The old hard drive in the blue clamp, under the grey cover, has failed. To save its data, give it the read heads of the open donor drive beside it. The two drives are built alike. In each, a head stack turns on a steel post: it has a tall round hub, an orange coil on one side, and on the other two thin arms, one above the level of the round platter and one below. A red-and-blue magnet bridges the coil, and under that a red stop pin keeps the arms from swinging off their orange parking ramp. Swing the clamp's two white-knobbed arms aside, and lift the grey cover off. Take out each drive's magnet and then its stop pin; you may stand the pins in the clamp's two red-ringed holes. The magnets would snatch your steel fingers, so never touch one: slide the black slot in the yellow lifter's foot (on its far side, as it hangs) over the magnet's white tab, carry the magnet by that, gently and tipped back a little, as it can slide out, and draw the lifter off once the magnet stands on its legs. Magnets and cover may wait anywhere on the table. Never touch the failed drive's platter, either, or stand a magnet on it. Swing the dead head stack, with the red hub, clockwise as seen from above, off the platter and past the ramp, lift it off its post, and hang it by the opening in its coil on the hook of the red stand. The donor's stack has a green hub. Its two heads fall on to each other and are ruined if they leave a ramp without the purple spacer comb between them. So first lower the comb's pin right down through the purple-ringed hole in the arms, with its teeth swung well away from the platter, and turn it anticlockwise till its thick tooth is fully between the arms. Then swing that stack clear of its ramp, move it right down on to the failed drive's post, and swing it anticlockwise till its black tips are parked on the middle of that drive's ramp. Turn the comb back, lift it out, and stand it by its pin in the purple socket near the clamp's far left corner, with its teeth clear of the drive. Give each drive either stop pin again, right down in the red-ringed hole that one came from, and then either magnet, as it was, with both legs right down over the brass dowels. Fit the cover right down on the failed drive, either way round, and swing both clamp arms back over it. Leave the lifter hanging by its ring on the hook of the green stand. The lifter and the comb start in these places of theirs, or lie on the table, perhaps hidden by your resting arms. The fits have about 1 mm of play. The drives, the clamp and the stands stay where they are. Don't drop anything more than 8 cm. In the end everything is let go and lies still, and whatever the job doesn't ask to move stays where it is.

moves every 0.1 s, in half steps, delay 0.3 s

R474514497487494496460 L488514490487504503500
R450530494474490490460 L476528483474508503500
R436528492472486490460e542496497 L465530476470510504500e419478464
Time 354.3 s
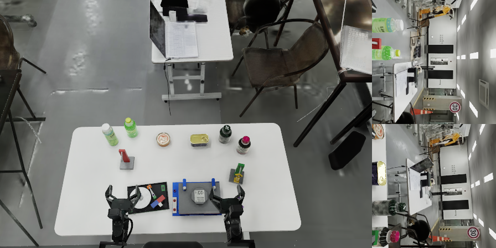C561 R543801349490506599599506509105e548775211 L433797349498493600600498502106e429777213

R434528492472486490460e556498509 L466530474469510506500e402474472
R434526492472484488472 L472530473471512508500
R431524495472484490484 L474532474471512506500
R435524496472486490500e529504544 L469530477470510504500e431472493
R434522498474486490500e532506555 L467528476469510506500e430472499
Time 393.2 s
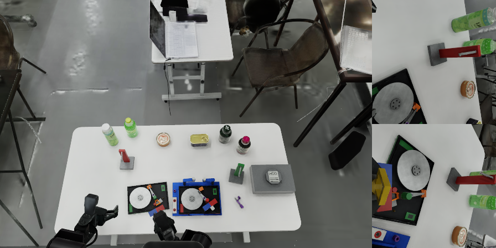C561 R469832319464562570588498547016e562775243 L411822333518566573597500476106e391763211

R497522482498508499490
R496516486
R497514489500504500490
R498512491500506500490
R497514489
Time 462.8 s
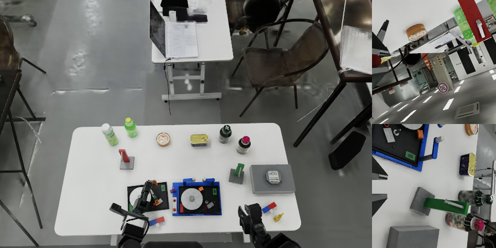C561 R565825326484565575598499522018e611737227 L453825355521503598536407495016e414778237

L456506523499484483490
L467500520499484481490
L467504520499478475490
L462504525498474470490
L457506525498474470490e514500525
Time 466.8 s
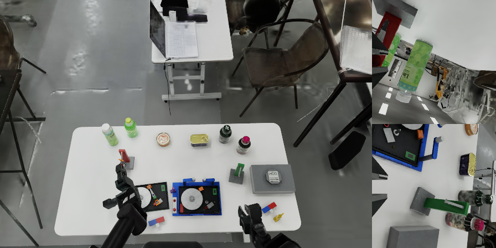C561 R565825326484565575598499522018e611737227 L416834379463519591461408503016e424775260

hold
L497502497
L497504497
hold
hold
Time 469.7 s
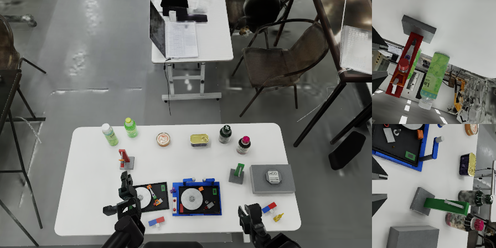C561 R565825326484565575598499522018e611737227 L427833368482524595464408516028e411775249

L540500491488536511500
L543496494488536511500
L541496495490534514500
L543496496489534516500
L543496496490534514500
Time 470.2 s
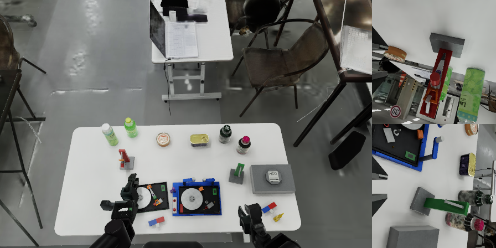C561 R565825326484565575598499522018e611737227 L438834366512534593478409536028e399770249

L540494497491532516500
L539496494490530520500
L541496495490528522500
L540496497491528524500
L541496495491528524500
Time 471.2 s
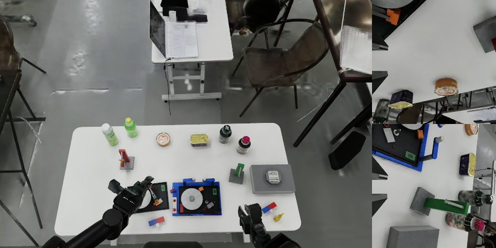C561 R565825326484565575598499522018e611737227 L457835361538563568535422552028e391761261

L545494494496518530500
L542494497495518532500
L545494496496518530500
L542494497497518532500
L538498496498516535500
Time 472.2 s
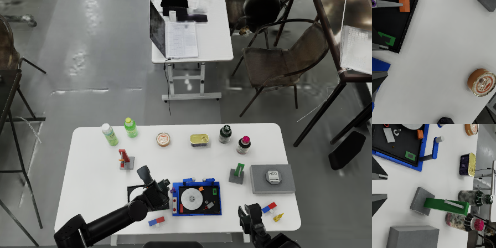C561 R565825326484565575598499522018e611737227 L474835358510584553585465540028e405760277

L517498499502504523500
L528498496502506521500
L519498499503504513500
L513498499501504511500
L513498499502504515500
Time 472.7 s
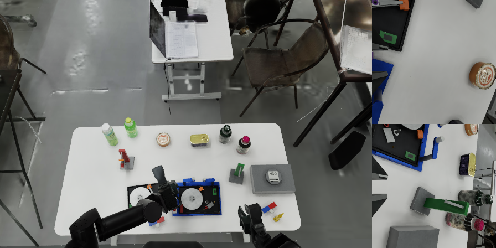C561 R565825326484565575598499522018e611737227 L480835357494584553592484535028e415760282

L517498499502504515500
L519498497502504515500
L515498500500504515500
L511498499500502508500
L504498501
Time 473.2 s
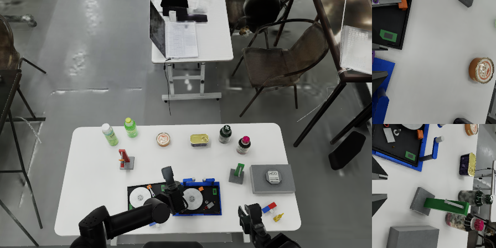C561 R565825326484565575598499522018e611737227 L483835356485582555595496532028e421760284

hold
hold
hold
hold
hold
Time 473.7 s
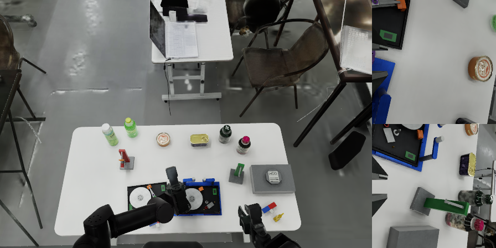C561 R565825326484565575598499522018e611737227 L484835356481581555595501531028e425760285

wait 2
L499512502497486497500
L498524501495476496500
L501520498494482498500
L499518498496492499500
L499516502
L500518500
L501516498
L501516498
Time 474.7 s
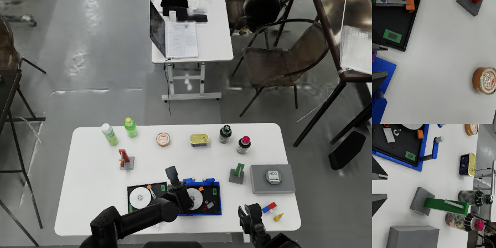C561 R565825326484565575598499522018e611737227 L484839356476583550591500542028e430761284

L501516498
L501514498
L501508498
hold
hold
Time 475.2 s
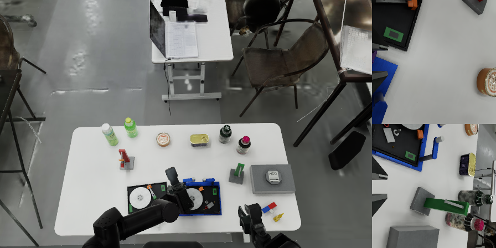C561 R565825326484565575598499522018e611737227 L484843357476583550591500542028e432762283

hold
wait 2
L500500500500500500473
L500500500500500500473
L500500500500500500483
L500500500500500500489
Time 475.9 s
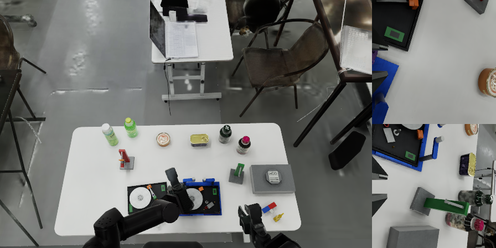C561 R565825326484565575598499522018e611737227 L484844356476583550591500542022e433762283

L500500500500500500489
L500500500500500500489
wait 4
L499492502
L501482504
L500476506
L500474508502500499490
L500476508
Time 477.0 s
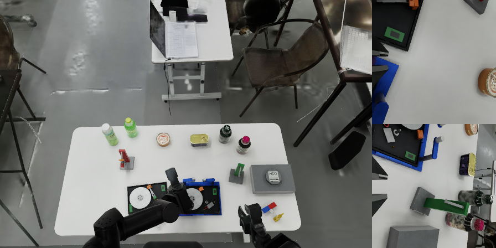C561 R565825326484565575598499522018e611737227 L484843356476583550591500542012e432762283

L498478508
L498470506
L499460504
L496474499500512500490
L490492493498522499490
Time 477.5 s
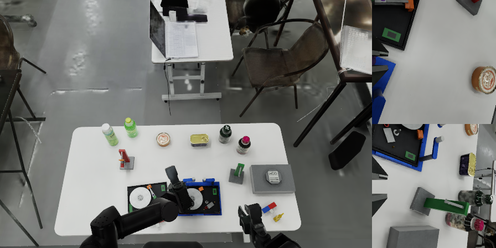C561 R565825326484565575598499522018e611737227 L484838357477583551591500542012e429761284

L481500493498526501490
L486494498500528500490
L487490501502528501490
L485490500502528501490
L485490500500528500490
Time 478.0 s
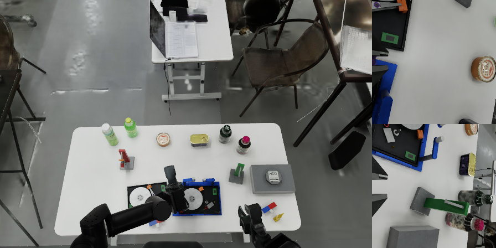C561 R565825326484565575598499522018e611737227 L483834355485584553596500528012e421759285

L485490502500526500490
L487490501502526501490
L489490501502528501490
L485490500499528502490
L481488501501526502490
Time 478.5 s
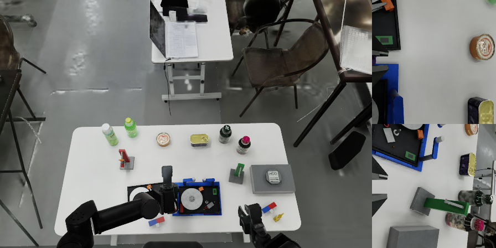C561 R565825326484565575598499522018e611737227 L480833355499584555600499503012e410754286

L481490501502526501490
L480494498500528500490
L482494499502528501490
L485494502502526501490
L488496499500526500490
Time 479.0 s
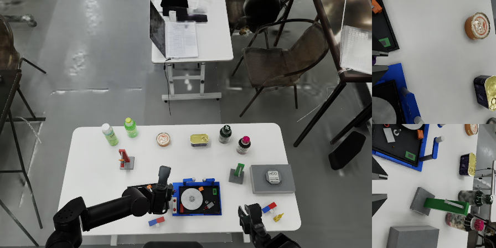C561 R565825326484565575598499522018e611737227 L478832354513584553597499477012e402748288

L485496500501526502490
L484496499501526502490
L484496499500528500490
L481496501500528500490
L481496501501526502490
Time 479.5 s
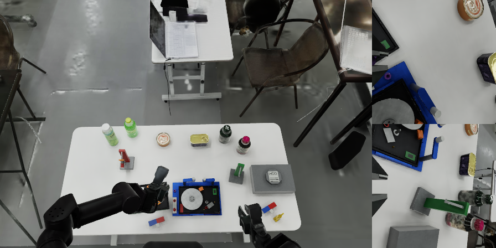C561 R565825326484565575598499522018e611737227 L475832353526583549589499454012e396742288

L481498501501526502490
L481498501502526501490
L481498501502526501490
L481498501499526502490
L483496501499526502490
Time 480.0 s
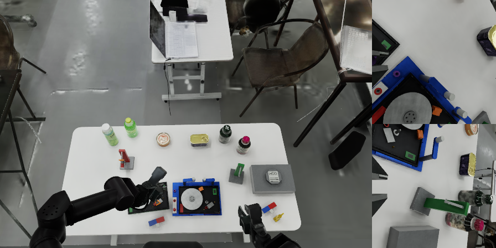C561 R565825326484565575598499522018e611737227 L472831351538583540574499432012e393737289

L481496503502524501490e490492497
L481498503502524501490e491496495
L481498501500524500490
L485498500500526500490
L483498501502526501490
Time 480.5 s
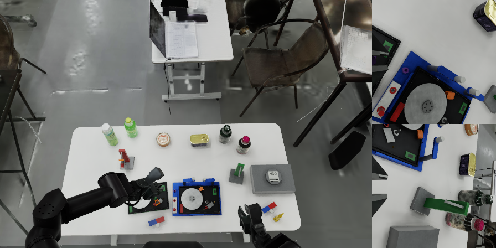C561 R565825326484565575598499522018e611737227 L469831350547583530555499416012e391734289

L483498501502526501490
L485498502502526501490
L482498503501526502490
L484498499500526500490
L483498501500526500490
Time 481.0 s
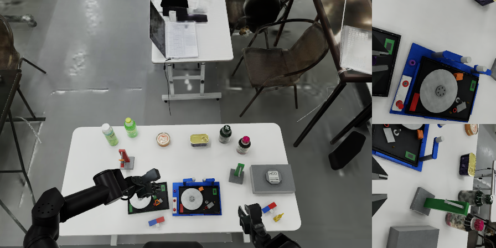C561 R565825326484565575598499522018e611737227 L466831349553583517532499405012e390732290

L481500501502526501490
L487500503502526501490
L487504501500526500490
L493506502500526500490
L493510502502526501490
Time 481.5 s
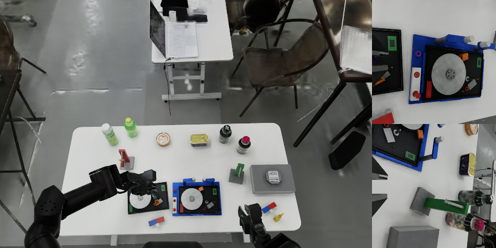C561 R565825326484565575598499522018e611737227 L462831348556583503508499400012e392732291

L496512501502526501490
L496514501499526502490
L499516502499526502490
L499516502500526500490
L498512499500514500490
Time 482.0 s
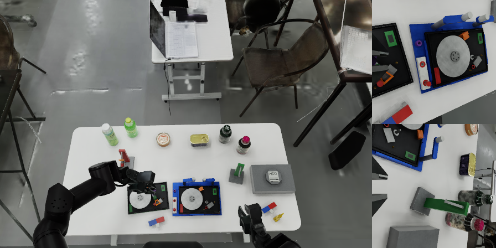C561 R565825326484565575598499522018e611737227 L461833348555583490482499402012e398734294

L498506501
hold
hold
hold
hold
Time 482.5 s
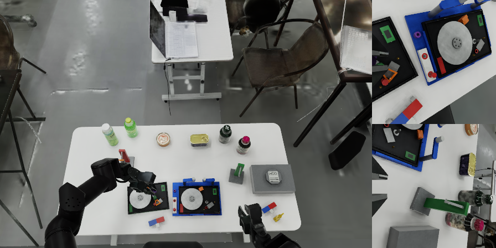C561 R565825326484565575598499522018e611737227 L461835347553583482469499405012e405738296

L501504502
L501510502
L502510501
L502506499
hold
L502504499
L502506499
L501506498
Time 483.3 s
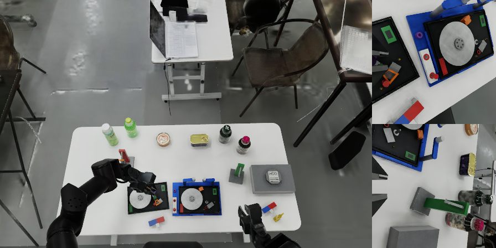C561 R565825326484565575598499522018e611737227 L460837348553583482469499405012e407740296

L502502501
hold
hold
hold
hold
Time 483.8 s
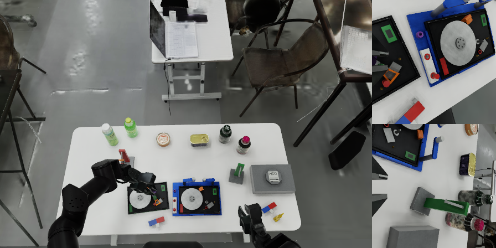C561 R565825326484565575598499522018e611737227 L460838348553583482469499405012e407740296

L500504500
L500508500
L501512498
L501512498
L500514500
L500514500
L500508500
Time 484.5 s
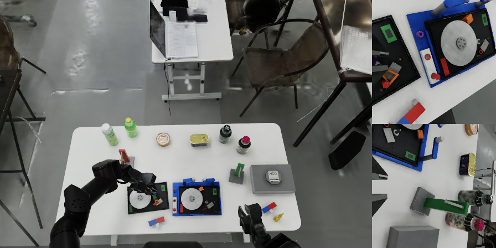C561 R565825326484565575598499522018e611737227 L461839348553583482469499405012e409742295

hold
hold
hold
hold
L504500499500494500490
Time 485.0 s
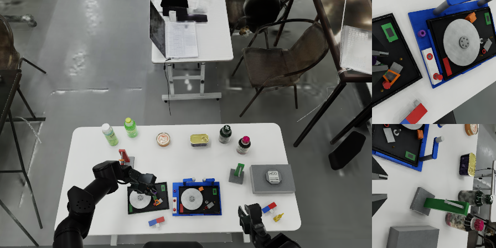C561 R565825326484565575598499522018e611737227 L460841348553583482469499405012e411744295

L504498499500488500490
L503496497501482498490
L505496497501476498490
L504496499498472499490
L504496499498472499490
L502498499501472498490
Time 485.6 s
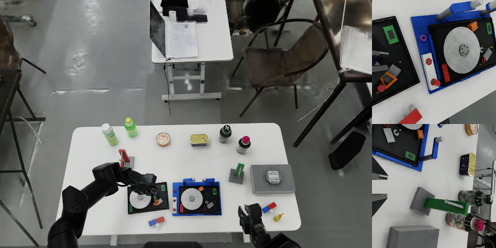C561 R565825326484565575598499522018e611737227 L461841348555583489480500402012e406741294

L502498499501472498490
L504498499500470500490
L504498499500470500490
L502496499501472498490
L502498499501472498490
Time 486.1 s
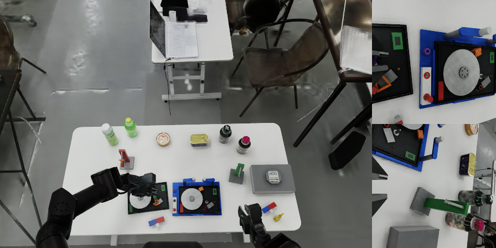C561 R565825326484565575598499522018e611737227 L461842349556583503507499400012e397738291

L502498501498470499490
L502498501498470499490
L502498501501472498490e485512479
L502498499501472498490e485514479
L502498499501470498490
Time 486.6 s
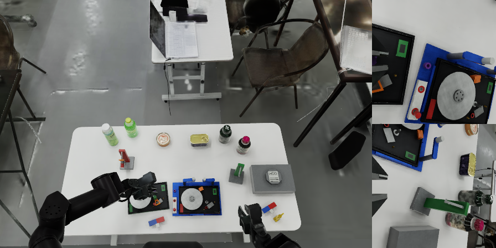C561 R565825326484565575598499522018e611737227 L461842349553583518534499406012e392738288

L502498501500470500490
L500498500500474500490
L499500502500478500490
L500500500500488500490
hold
